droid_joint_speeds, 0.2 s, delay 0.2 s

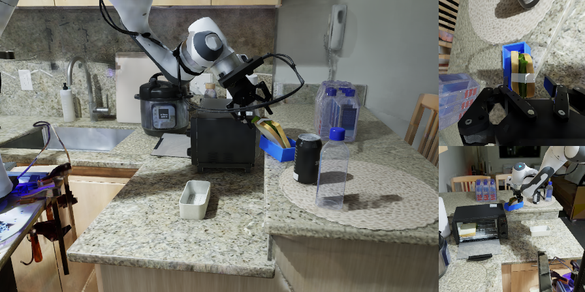R joints 2 35 10 -97 -53 155 -43, 772 121 230, 55 -19 -82, -84 -17 -52, 68. Camera 516 -901 512, 12 94 -33, 99 -12 0

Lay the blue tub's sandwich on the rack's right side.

[0.01, 0.08, -0.02, 0.08, -0.01, 0.00, 0.01, 0.21]
